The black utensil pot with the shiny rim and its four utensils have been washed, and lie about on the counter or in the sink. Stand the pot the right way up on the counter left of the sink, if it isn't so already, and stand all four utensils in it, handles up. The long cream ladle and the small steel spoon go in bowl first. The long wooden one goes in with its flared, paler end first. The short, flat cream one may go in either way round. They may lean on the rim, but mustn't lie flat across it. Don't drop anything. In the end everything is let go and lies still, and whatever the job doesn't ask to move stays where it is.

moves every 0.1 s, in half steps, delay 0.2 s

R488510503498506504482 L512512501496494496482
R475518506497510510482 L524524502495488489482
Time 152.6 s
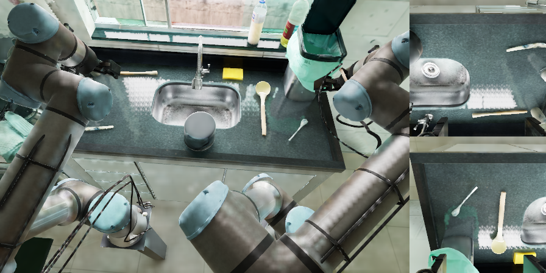C559 R602643377503589546401498511088 L421641393504589546400500509088

R449536511494520518482 L548552507488476479482
R428554515491530527490 L569574509483466470490
R398576520488542537494 L597604512476452457495
R373594526483554547500 L619628516469440449500
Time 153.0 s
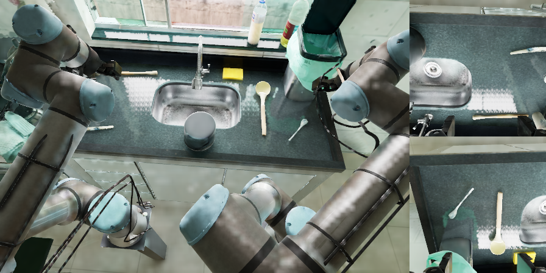C559 R598645378501589545402493516069 L424644393506590544400506502069

R350612529481564554500 L635648517466430440500
R334624534480570560500 L645662518462422436500
R324634535478574564500 L647668517458418434500
R320638536477576566500 L647672517459418432500
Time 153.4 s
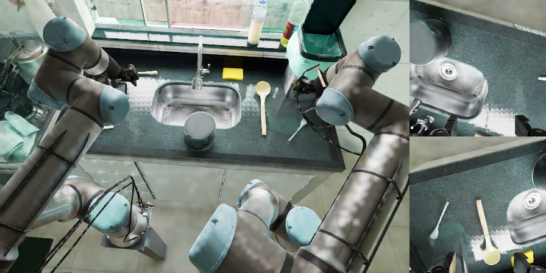C559 R582657381492591540411476539070 L439660395516592535407526475069

R320644536477576568500 L639674516457416429500
R320646536477578568500 L633674515457416429500
R324652535475578570500 L621668514459418430500
R328654535475578570500 L609662511459420432500
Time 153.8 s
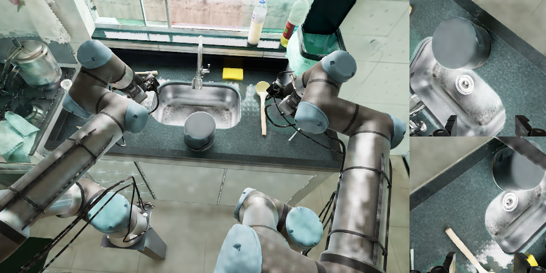C559 R561673386479591536437459566070 L457681398532590528432543440069

R336654532475576568500 L592644509464430438500
R346650531477572566500 L576628506467438446500
R367636525480564558500 L558600504474452457500
R383620521483556551500 L542576502481462468500
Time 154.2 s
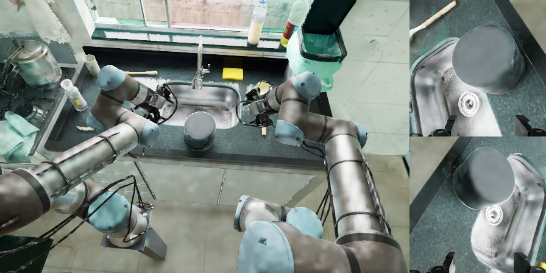C559 R541692391465586537475454585070 L470699400547584527468545416069

R410594515486544539500 L528548501488476479500
R431572511489534529500 L516530500493484487500
R455548506492522519500 L510516499497492494500
R472528503495512512500 L504508498
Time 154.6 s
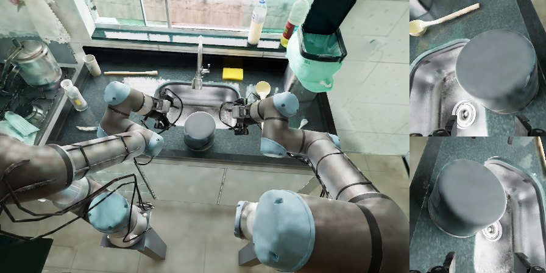C559 R528705394457581540504457590070 L474708401554579529487541410069

R486516501497506506500 L502504498
R492508499
R496504500
hold
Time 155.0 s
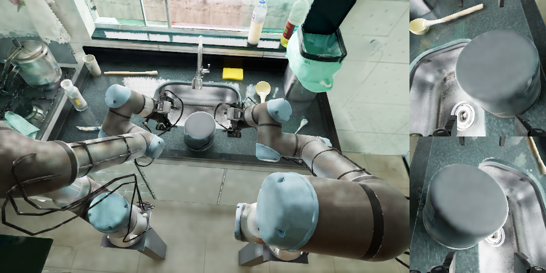C559 R525709394456580541511460591070 L475709401554579529489541409069

hold
hold
hold
hold
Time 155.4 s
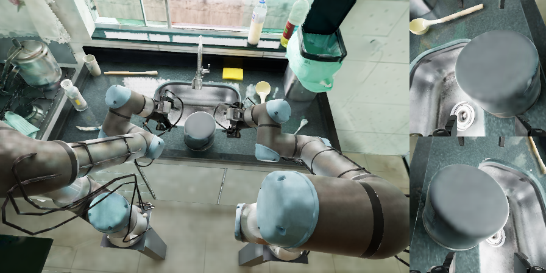C559 R524709394455580541511460591070 L475709400554579529489541409069

R498508500 L502508500
R496518502 L504518498
R490538503 L506538499
R486554503 L508554497
R481572504 L513572495
R478584504 L515584493
R474584503 L519584492
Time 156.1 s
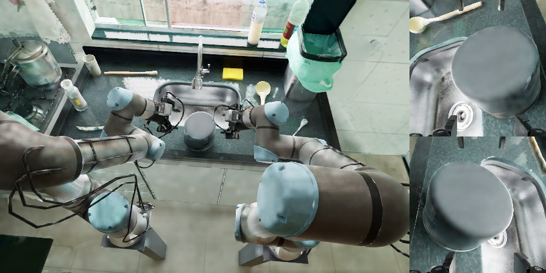C559 R523714395455580541511460591070 L476714400554579529489541409069

R472582503 L521582492
R472566503 L523566494
R474552503 L523552494
R480536502 L519536496
